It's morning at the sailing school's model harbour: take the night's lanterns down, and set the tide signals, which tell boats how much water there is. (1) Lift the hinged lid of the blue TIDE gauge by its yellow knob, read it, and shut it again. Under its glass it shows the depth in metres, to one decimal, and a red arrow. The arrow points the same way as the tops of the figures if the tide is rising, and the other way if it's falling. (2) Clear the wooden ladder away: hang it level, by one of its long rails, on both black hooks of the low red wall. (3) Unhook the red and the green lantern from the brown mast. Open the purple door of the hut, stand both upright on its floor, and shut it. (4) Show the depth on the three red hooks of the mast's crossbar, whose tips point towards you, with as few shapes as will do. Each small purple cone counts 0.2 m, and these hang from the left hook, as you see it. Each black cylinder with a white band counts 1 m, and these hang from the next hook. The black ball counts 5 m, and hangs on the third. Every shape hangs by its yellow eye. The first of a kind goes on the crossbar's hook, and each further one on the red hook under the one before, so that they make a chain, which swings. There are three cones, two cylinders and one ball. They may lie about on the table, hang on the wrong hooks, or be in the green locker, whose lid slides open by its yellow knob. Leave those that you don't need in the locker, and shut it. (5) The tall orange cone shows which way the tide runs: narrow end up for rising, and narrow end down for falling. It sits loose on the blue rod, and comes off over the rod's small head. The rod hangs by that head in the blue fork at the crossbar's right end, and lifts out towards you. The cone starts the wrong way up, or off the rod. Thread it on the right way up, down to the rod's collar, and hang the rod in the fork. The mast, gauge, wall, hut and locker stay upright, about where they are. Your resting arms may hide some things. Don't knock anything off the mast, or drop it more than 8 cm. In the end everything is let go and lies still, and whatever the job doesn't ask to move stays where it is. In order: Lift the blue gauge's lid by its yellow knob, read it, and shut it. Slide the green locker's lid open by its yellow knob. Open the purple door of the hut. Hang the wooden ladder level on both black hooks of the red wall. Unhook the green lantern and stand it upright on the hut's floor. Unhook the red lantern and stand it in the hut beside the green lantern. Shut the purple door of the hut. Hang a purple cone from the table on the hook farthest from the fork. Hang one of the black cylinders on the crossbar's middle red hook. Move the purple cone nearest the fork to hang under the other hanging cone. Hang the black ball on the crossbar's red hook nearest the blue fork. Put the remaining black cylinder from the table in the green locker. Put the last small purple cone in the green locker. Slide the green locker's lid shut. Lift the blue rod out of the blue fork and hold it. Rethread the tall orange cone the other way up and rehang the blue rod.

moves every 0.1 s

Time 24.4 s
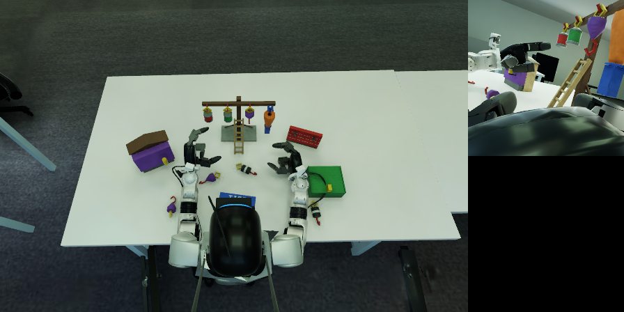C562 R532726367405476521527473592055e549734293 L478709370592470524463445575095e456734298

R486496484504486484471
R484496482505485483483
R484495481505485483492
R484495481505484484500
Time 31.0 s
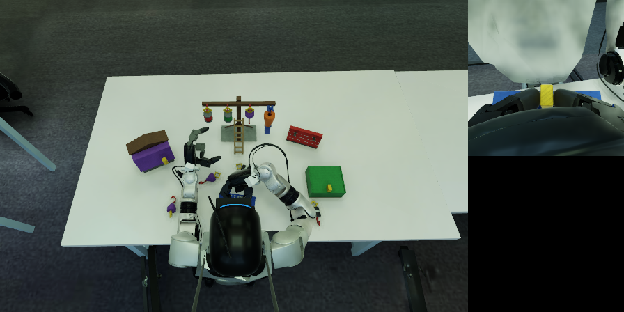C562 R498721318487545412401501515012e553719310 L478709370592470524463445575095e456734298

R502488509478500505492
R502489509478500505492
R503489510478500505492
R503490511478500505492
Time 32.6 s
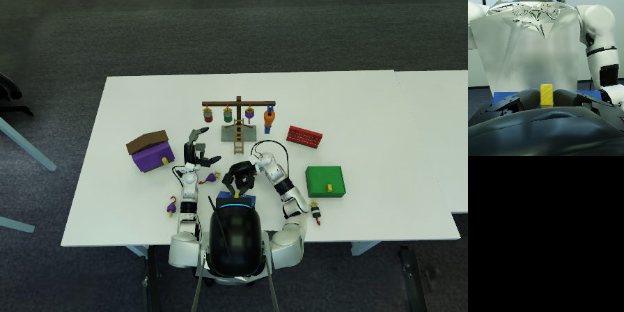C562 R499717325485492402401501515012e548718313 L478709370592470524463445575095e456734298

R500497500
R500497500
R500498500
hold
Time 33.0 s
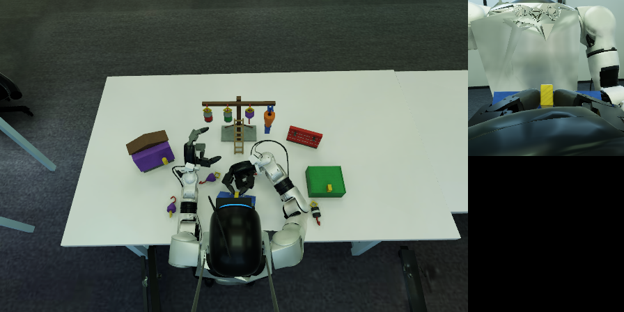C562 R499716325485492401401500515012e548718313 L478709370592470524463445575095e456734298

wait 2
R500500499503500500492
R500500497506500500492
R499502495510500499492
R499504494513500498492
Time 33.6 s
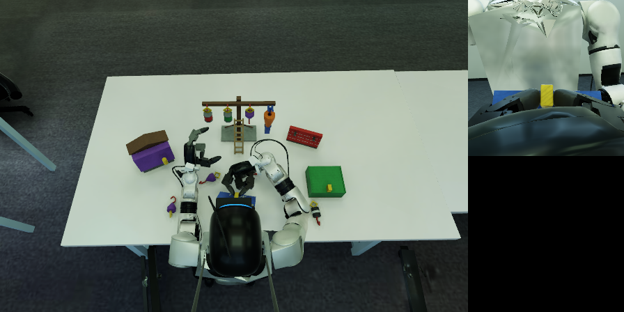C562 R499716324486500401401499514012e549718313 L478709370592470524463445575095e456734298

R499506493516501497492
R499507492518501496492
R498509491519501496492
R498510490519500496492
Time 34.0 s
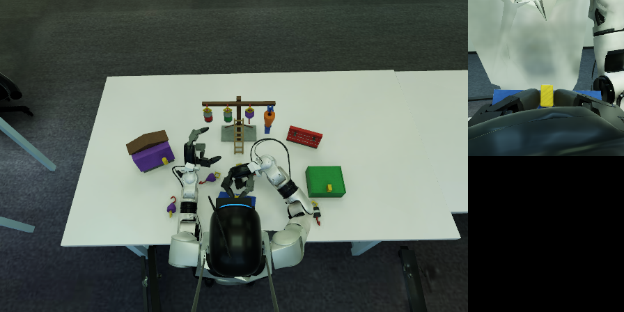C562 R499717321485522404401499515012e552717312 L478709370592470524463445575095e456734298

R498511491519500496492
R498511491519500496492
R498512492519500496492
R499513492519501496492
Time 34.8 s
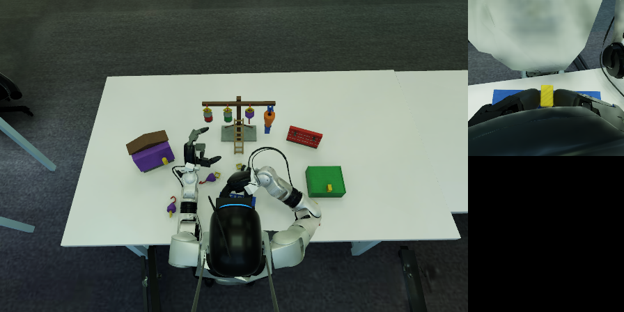C562 R498722316489565425401499514012e557716309 L478709370592470524463445575095e456734298

R499511497512501497492
R500511498512501497492
R500512498512501497492
R500511498512502497492
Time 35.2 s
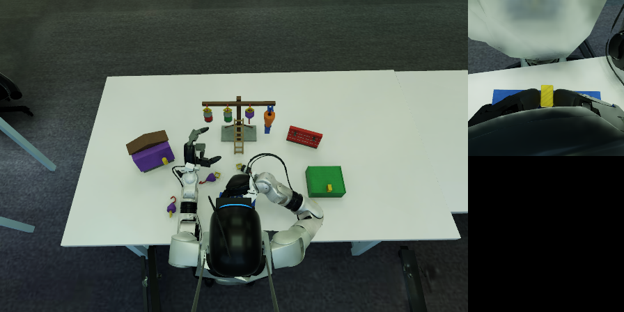C562 R498725315491576436401499513012e558716308 L478709370592470524463445575095e456734298

R500510499510502498492
R500508500505502498492
R500506501
R500505501
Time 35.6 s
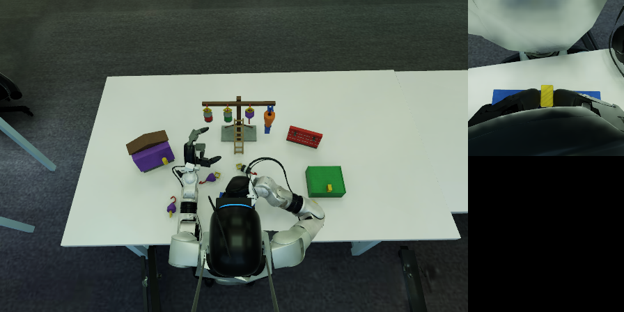C562 R498726315491581442401499514012e559716307 L478709370592470524463445575095e456734298

R500505500
R500504500
R500504500
R500503500
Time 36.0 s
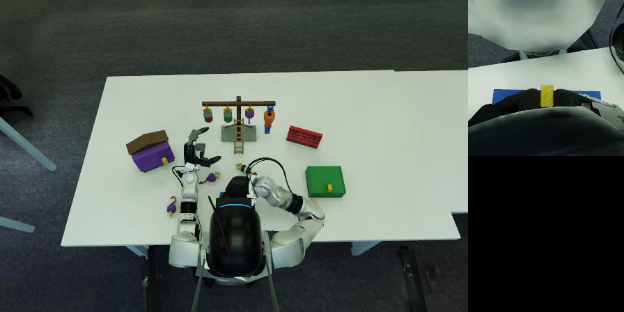C562 R498726315491581442401500515012e559716307 L478709370592470524463445575095e456734298

R500502500
R501502500
R501502500
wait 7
R500502500499500500526 L490493497502503499460
R500502500499500500526 L481487495504506497460
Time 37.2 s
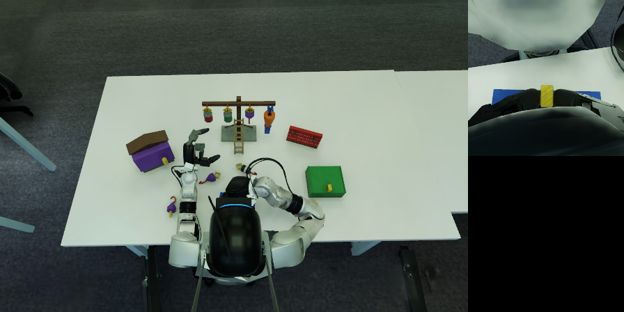C562 R498727315491581442401500514016e559717307 L477709369593470522464445575079e455733298

R501500501499500500519 L471480491505507496460
R501496503501501500514 L467477489504507495460
R501495504501500500510 L467477489503506495472
R500492506501501501507 L467479487501503496484
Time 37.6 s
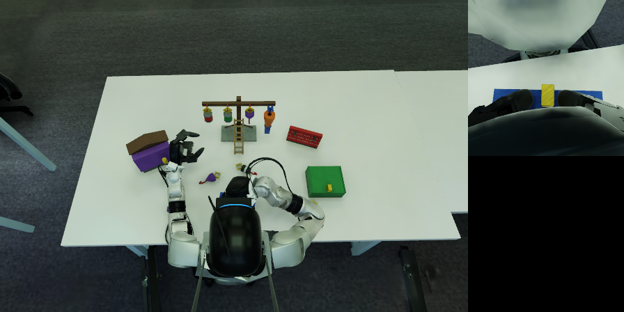C562 R498727315492581441401501515027e559717307 L466702366593466514468443575037e449732298

R501489507501500501506 L465481485499500497493
R501488508500500501506 L464481483498499498500
R500490506500500501505 L474485488
R501489507500500501505 L473488486496496497500
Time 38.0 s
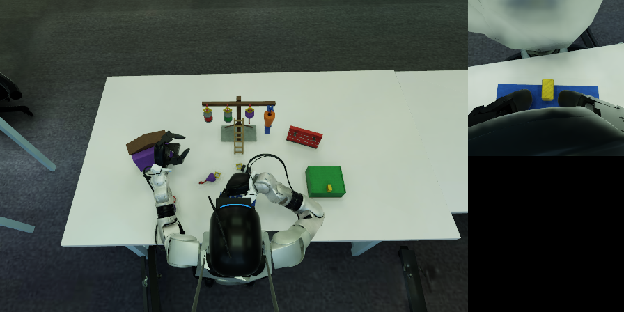C562 R498724317492580441401501514028e558715309 L455696361592465516466445576034e443731294

R501486509501500501505 L468490483494492497500
R501483511501500501505 L463489479492490498500
R510478513501506499510 L464492478490487496500
R520474515501511497510 L464496476488484495500
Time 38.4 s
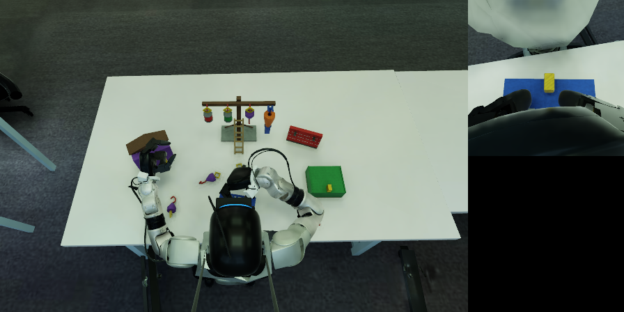C562 R500719321491581442402502518030e559712310 L444695354588465531455455577034e438731286

R528473516501516496508 L470501479489484494500
R531474516502517497507 L475502482490484495500
R527478513502515498506 L481503487492487495500
R529480512502515499505 L483507488492487495500
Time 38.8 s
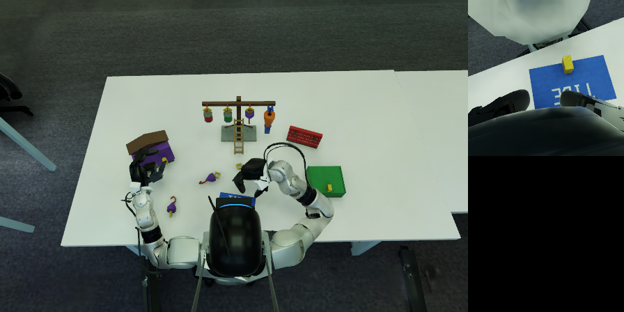C562 R511712326485582445407507536032e565706308 L437696348579465550440467573034e437732278

R533482513502516499505 L484510489491487494500
R531485512502515500505 L486510490492488495500
R533488511503516501505 L488512492491488494500
R536490511503517501505 L488515493491487494500
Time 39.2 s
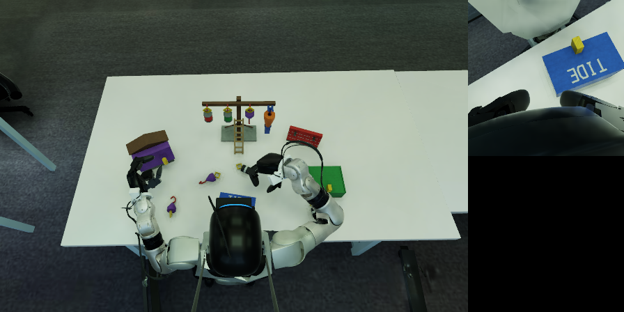C562 R522709329477583449415509553033e570704302 L433700346569465564428479566034e439733275

R534490510503515500505 L489514493491488494500
R535491509504515501505 L490515495491487495500
R538493508504516501505 L492518496490487495500
R537494508504516501505 L493519497490488495500
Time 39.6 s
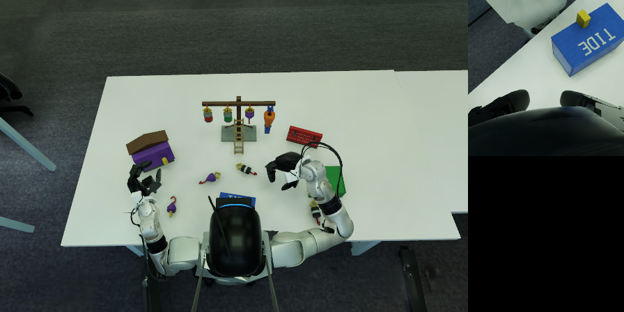C562 R533709331470583454425509566033e574703294 L431704345557467575419489557034e441735274

R537493508505515501505 L494520499489488496500
R540495508505516500505 L495522500489488496500
R539495507506516499500 L497521501489488496500
R540496507506517499500 L497522503489488498500
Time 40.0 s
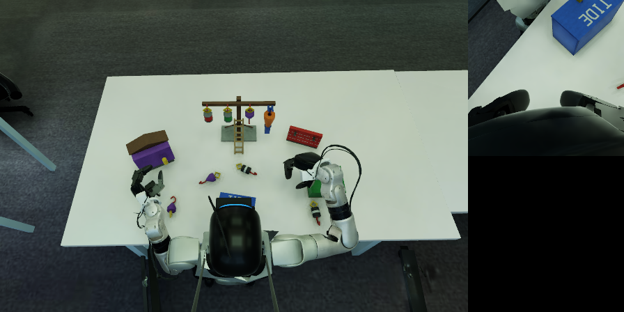C562 R548710334460584462441508580033e576704287 L430711345543474586411501545034e445736275

R542497505506517499500 L497523505488487500500e506502505
R540497505505516498500 L498523506488487500500
R540498505506516498500 L500523508488487501500
R541501504505517497500 L500526510487487502500
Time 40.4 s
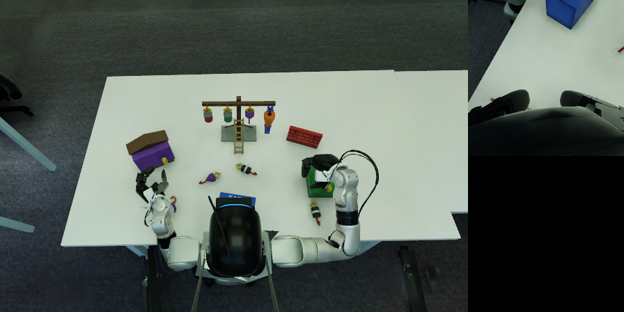C562 R559712335456585471455506589033e577705282 L430717348532483593406506533034e448737278

R538502503505516497500 L499525509487488503500
R537503503505516497500 L499523509487488504500
R538506503505517496500 L500522510488488505500
R534506502505515496500 L501520509489490505500
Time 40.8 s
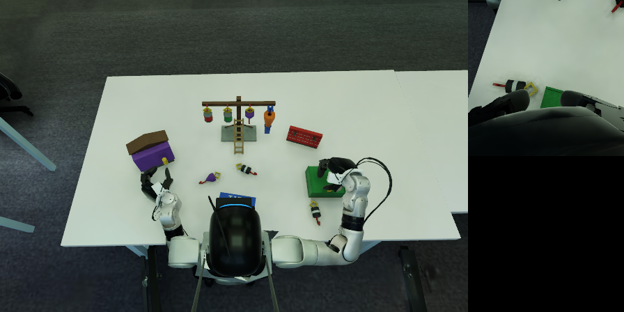C562 R572715335453587483473505596033e577707279 L431723352519496598402506519034e452738283

R529507501504514496500 L500517507491492505500
R523507501504512496500 L500512505493494504500
R520507501504511496500 L500510504495495503500
R517504502504509497500 L500509503496496503500
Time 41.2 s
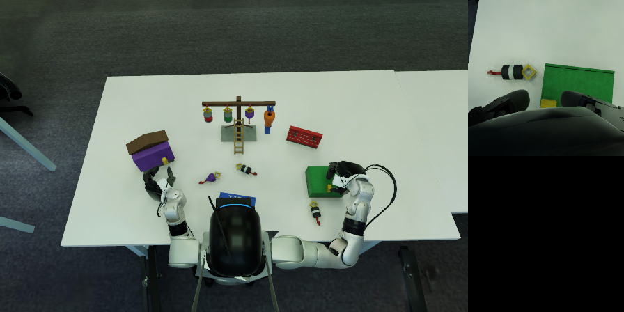C562 R581720335455589492489503599033e576709276 L431727354511505599401502511034e454738286

R513501502503506498500 L499507502496497502500
R510501501503505498500 L499505501497498501500
R508502500502505498500 L499504500
R507502500502505498500 L499504498
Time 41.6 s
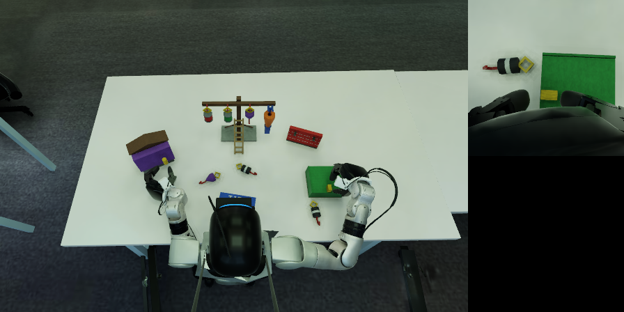C562 R584723335456589496496503600033e576710276 L431728355509506599400502509034e454738286

R507500502503504497500 L499504499
R507501502503504497500 L499503499
R507501501502504497500 L499502499
R505499501502503498500 L499502499
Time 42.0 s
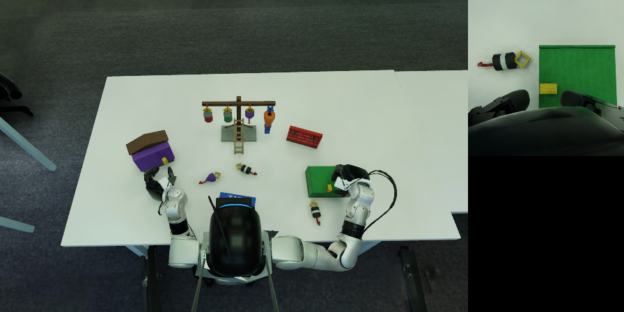C562 R586725335457590499500502600033e576711275 L431728355509507599400501509034e454738286

R503497501 L499502499
R502496501
R502495501
R502495501
R502495501
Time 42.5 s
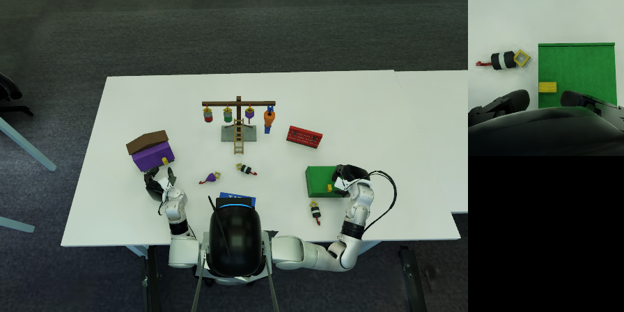C562 R586725336457590499501501600033e576712275 L431729355509508599400501509034e454738286

R501495501
R501497500
R500498500
hold
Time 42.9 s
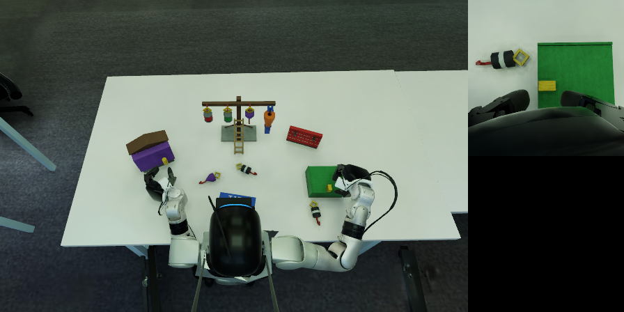C562 R587724336458591500501500600033e576711275 L431729354509508599400501508034e454738286

hold
hold
hold
R496508500500500500507 L501500509
R492517500500500500507 L501500519
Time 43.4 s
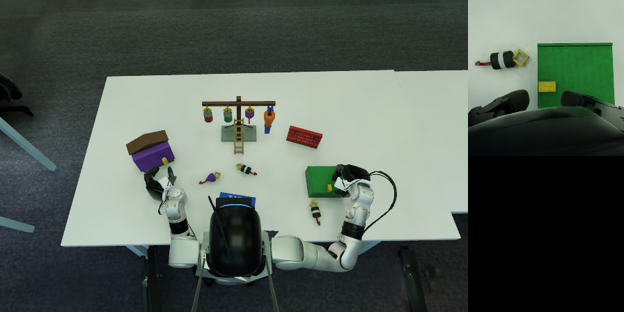C562 R586725336458591501501500600034e575712274 L431729356509508599400502509034e454737287

R490521500499499500507 L502501522
R491520500499499500506 L501502520
R493515501499499500505 L501502514
R494512500499500500505 L501500511
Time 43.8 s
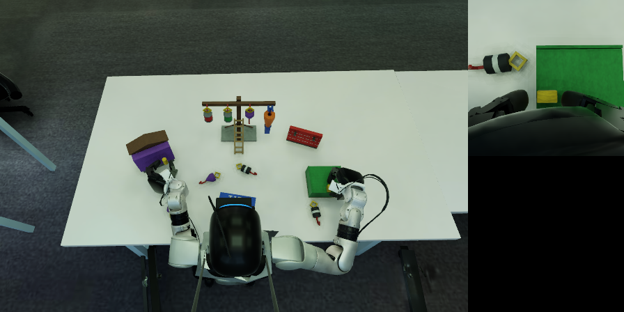C562 R583731336458591500501500600036e574715273 L431730362509508599400502508034e454736292

R496508500500500500472 L501500506501500501475
R497505500500500501472 L501498503501500501475
R498503500499500501481 L501497502501500500484
R498503500499500501492 L500497501501500500494
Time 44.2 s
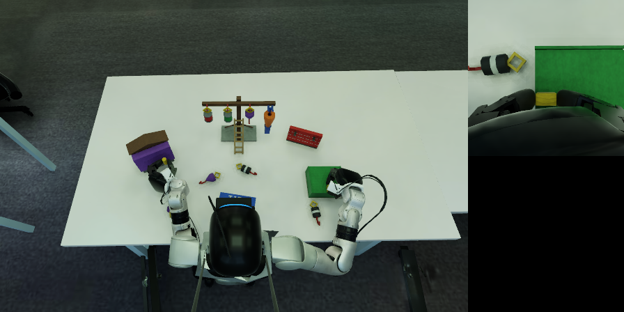C562 R583732336459591501501499600021e574716273 L432730363509508599400501509016e454736293

R498503500499500501492 L500497501501500500494
R499503500499499501492 L501497501501500500494
R499502505 L500497497
R499502511 L500497494501502500490
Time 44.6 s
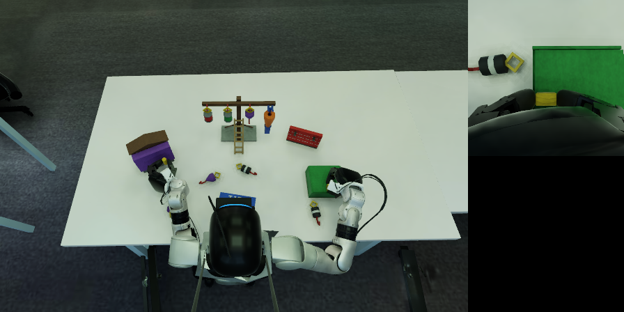C562 R583732337458591501501499600021e574715274 L431730363509509599400501509016e454736292

R500502519 L499497489501504500490
R500502525 L499497486501506500490
R501502531 L497497483501506500490
R501502535 L496497481501507500490
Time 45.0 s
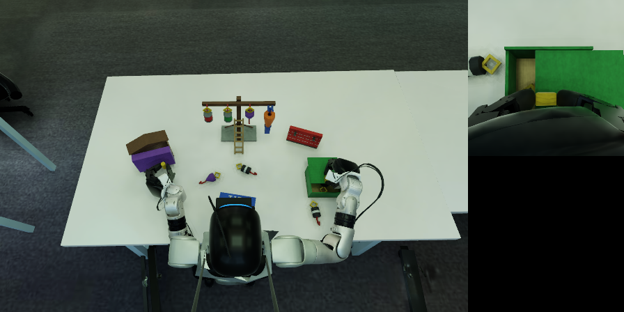C562 R582732347457590501501500600021e574714283 L431730358515509598401501515016e451737287

R502502535 L494497480501507499490
R503502532 L493497480501508499490
R503502526 L492497481501508499490
R502503521 L490496481502507499490
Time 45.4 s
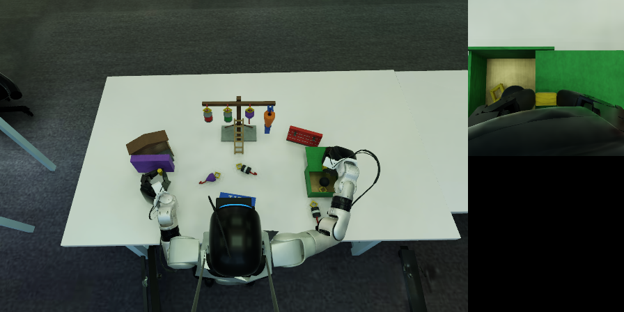C562 R582732358457590500500500600021e572711294 L428730351524509597403501524016e447737279

R502502512 L489497482502507499490
R502503505 L488496483502507499490
R501502500 L486496484501507499490
R501502500 L485496484501507499490
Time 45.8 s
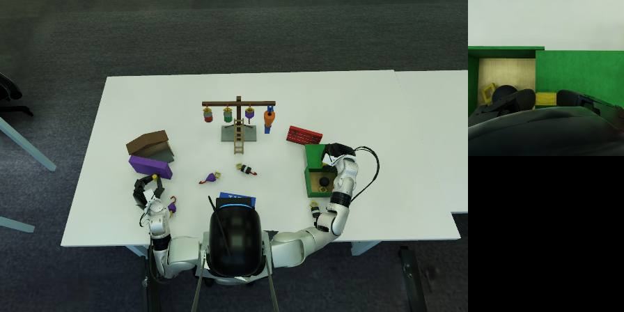C562 R582732360457590500499500600021e571710297 L424730345533509594406502533016e442735272

L484497484502507499490
L482497485502507499490
L480497487502507500490
L478496488502506500490
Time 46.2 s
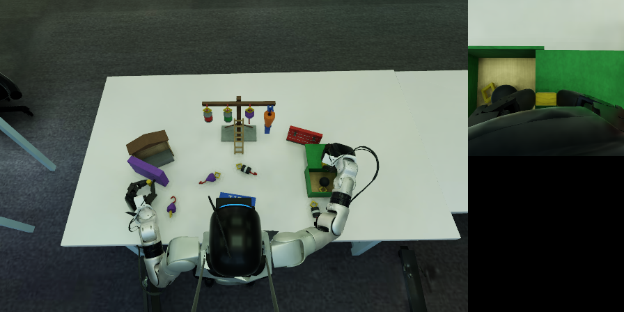C562 R582732361458591500499500600021e571710297 L420730341542509591409502542016e438732265

L476496488502505500490
L475496488501505500490
L474496490501505500490
L474496491501505500490
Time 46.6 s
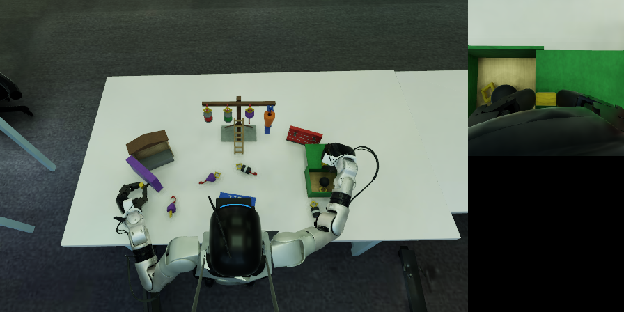C562 R582732361458591500499500600021e571710297 L413730338551508586414503551016e434727262

L473497492501505500490
L472497492501505500490
L471497493501505501490
L470496494501504501490
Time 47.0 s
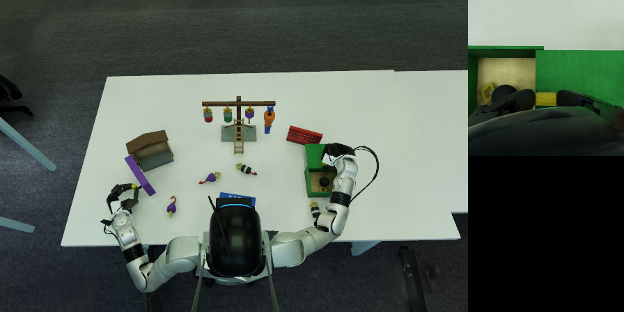C562 R582732361458591500499500600021e571710297 L407730336559507580419503559016e430724262

L471496496501504501490
L474496497501504501490
L479496497
L482496498501502501490
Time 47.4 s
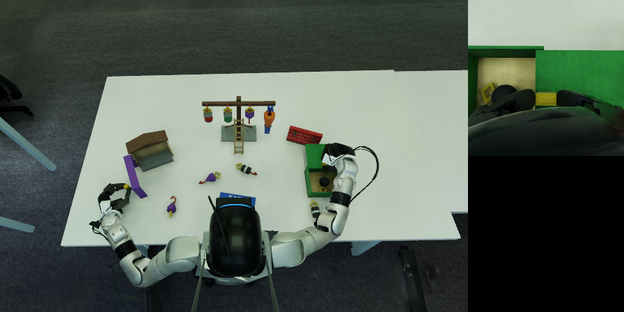C562 R582732361458591500499500600021e571710297 L400730336564507576423503564016e426721265

L484496498
L484496498501501501490
L486496498501501501490
L486496498501501501490
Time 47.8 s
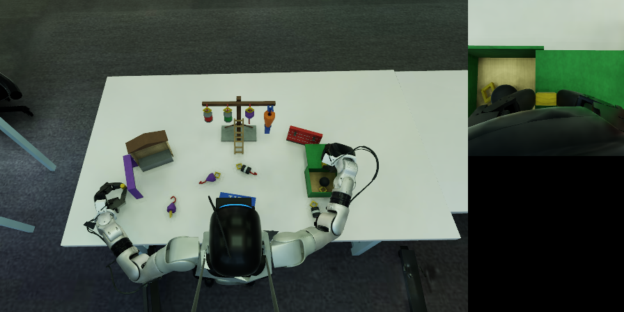C562 R582732361458591500499500600021e571710297 L397730337567506574426503567016e425719268

L487495499501501501490
L488496498
L491496498
L493495497
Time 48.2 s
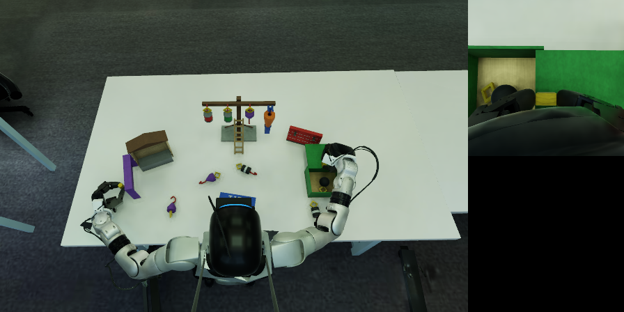C562 R582732361458591500499500600021e571710297 L395730337568506573427503568016e424718270

L494495497
L494495497
L494495497
L495496497
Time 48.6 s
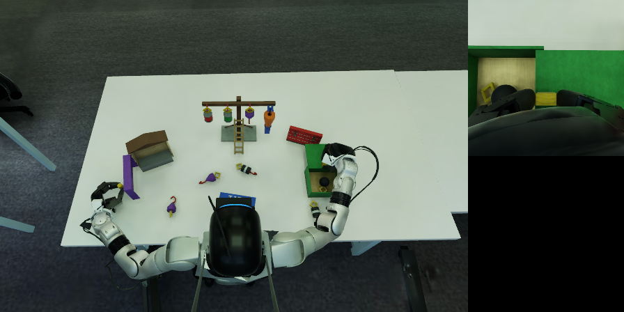C562 R582732361458591500499500600021e571710297 L395730337568507573427503568016e424718270

L496496498
L498496499
L499497500
L499498500
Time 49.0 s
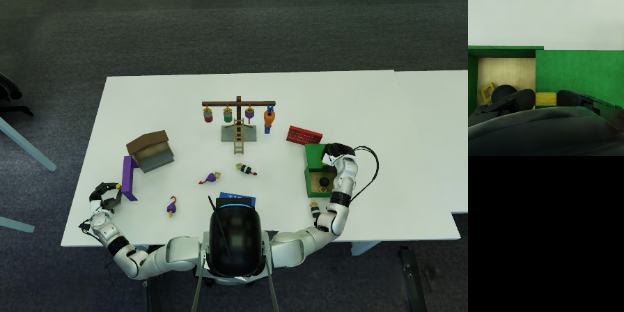C562 R582732361458591500499500600021e571710297 L394729336567507574426503567016e424718270

L500498501
hold
hold
hold
R501501499499501500526 L500499501501501500522
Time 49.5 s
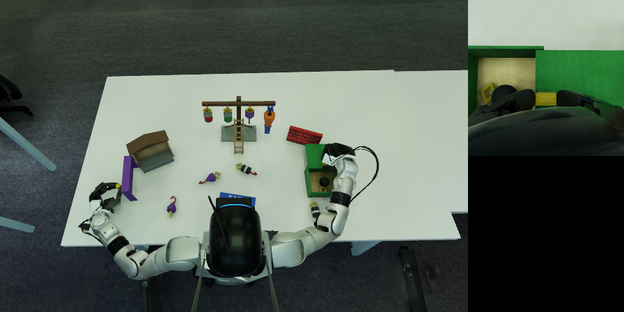C562 R582732361458591500499500600021e571710297 L394729336567507574426502567016e423718270

R501501499499501500526 L500499500501501500522
R500500499500500500518 L501500500500501500517
R496495503503498500513 L501504499499500499512
R497494503503498500509 L501505499498500498509
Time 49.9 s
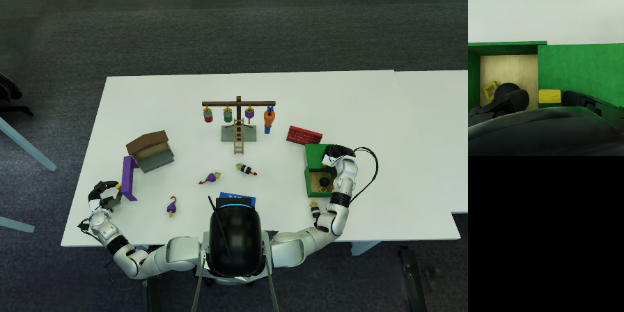C562 R583733360459591498501503600035e571710297 L393728337567506574426501567027e423718270

R498495503503499500507 L501504499499500499507
R499496502502500501506 L501504499499500499506
R500496502502500500505 L501502500500500500505
R500498501500500500505 L501501500500500500505
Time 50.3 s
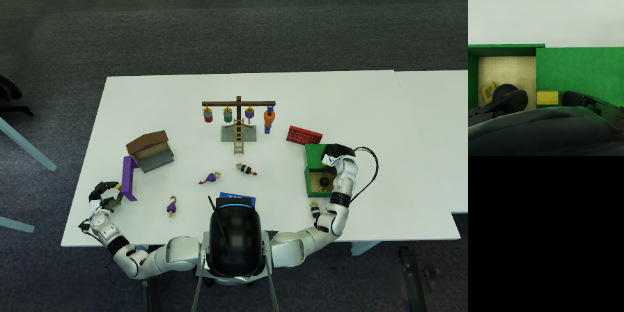C562 R583733360458591499500501600036e571710297 L394729337567506574426502567028e423718270

R501496501500500500505 L498500498500500500505
R502495500500500500505 L496499496500500500505
R505492498499500500505 L492499492500500500505
R507487498499500500505 L488498489500500500505
